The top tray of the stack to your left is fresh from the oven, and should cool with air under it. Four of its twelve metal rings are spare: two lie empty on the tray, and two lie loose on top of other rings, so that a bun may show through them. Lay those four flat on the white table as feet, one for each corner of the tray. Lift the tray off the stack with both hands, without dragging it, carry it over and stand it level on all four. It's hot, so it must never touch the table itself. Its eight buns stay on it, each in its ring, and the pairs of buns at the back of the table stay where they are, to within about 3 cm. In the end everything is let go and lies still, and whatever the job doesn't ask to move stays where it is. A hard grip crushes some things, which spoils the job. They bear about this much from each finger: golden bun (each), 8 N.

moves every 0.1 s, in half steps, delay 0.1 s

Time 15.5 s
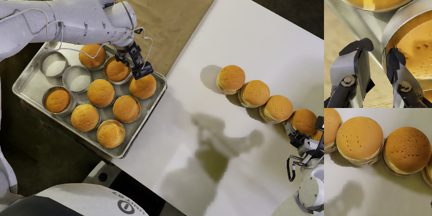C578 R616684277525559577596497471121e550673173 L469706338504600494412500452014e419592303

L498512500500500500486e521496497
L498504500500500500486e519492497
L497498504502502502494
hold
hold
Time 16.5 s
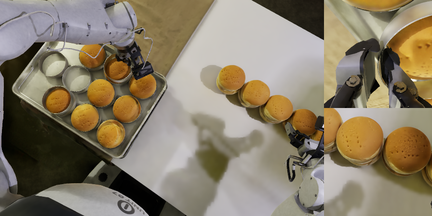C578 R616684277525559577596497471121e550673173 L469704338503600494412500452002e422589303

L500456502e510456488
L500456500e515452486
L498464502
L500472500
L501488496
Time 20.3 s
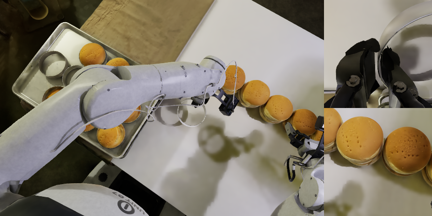C578 R616684277525559577596497471121e550673173 L536719302506600495447499415002e469615278

L505566497e503596456
L500556498e503596438
L501542494e500562455
L499532494501498496499
L498516500
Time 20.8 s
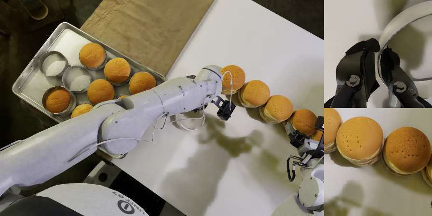C578 R616684277525559577596497471121e550673173 L536731302507600496448501415002e471633267

L498506502
hold
hold
hold
L500500502502500500519
L500500502500500500519
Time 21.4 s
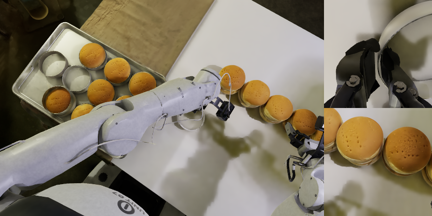C578 R616684277525559577596497471121e550673173 L536732302508600497448501415011e470634267

L500500500500500500514
hold
hold
hold
hold
R500500500500500500460 L500484500
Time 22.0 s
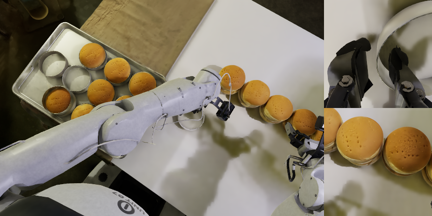C578 R616684277525559577596497471121e550673173 L536732302508600497448501415019e471634266

R500500500500500500460 L500470500
R500500500500500500460 L504446501
R500500500500500500460 L502432498e472374603
R500500500500500500460 L493430495503496492500e449338642
R500500500500500500464 L483424491500494486500e427318666
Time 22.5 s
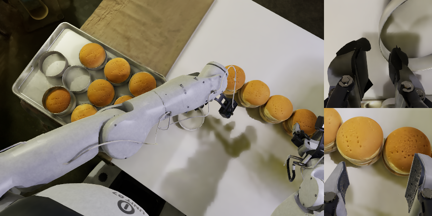C578 R616684277525559577596497471047e550673173 L537722303503600495448497415019e471628269

R500500500500500500480 L452422496504488489494e402300680
R500500500500500500492 L415406500505482495494e388298670
R498500500 L389406495501478496495e384322634
R496500501 L387414485498476498500e386354600
R483506503496492499500 L397426486498478498500e397392570
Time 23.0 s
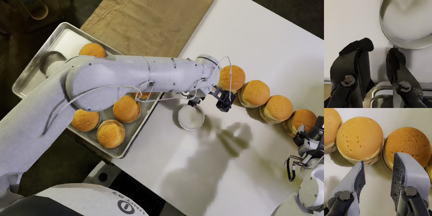C578 R615684277525558577596497471028e550673173 L525710305508600499460502409014e458606289

R471510505492486499500 L416446492498482500500
R458514509488482498500 L434464495498484500500
R449514512486480498500 L435470501498484500500
R443514515486476498500 L433474503498482500500
R443512513486476498500 L430476504500482500500
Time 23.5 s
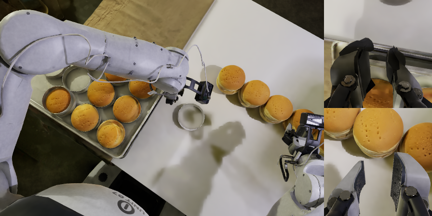C578 R604688279513566574599494488028e551672174 L507701305508600499475501403014e438590299

R445514513487476496500 L431480502500482500500e424484515
R445514513489476496500 L431482502498482500500e422490515
R443514513486476498500e524486500 L431488500498482498500
R445514513486476498500e531482499 L431490502500484500500
R447516511485476495500 L428496504500484500500
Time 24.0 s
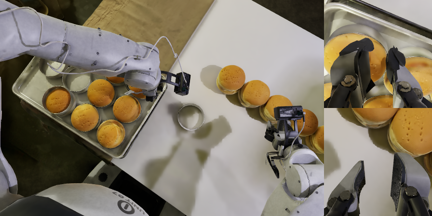C578 R590692282500574567599491510028e555670175 L489697306508600501491501400014e420587302

R445516511484476497500 L430496504500482500500
R443514513488478498500 L428498504498482500500e421506499
R445514515488480498500e527480507 L430498504498482498500e418510494
R443518515488480498500e535476506 L431498502498482498500
R449518512489478496500 L431498500498482500500
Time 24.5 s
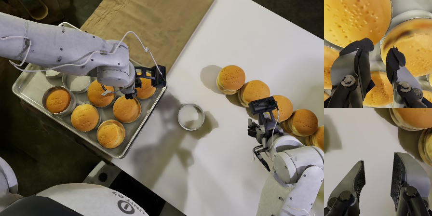C578 R575696285490582556595492529028e559667179 L471697308508600502507501400014e402587301

R447520513488478498500 L430498504500482500500
R445520515486478498500 L428498504500482500500
R444520517486478498500e526472529 L428498504500482498500e418518472
R446520517488478498500e532466528 L430498504500482498500e416524467
R457524513487476494500 L431498502498482498500
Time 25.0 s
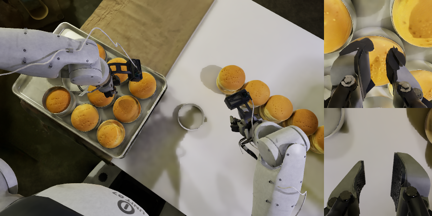C578 R560703288481589542586495550028e562662187 L451697310508600504525502403014e381589294

R453526516485476495500 L433498503498482500500
R450526520486478498500 L433498503498480500500
R452528522490482498500e509472542 L432498505500482498500
R454532521494490499500e511474528 L432498505500482498500
R464534518 L435496503498482498500
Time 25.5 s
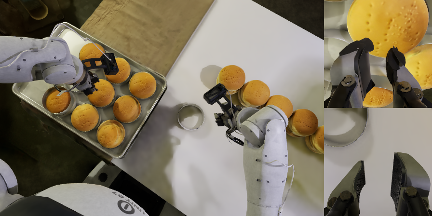C578 R549709293477592531578499562028e563659195 L434697312507600505539501408014e365596283

R464538522 L437496503498482498500
R459538524 L436498505500480498500
R464542522e486498522 L436498505501480496500
R468542523e488496522 L436496505501482496500
R481532517 L436496507501482496500e470528436
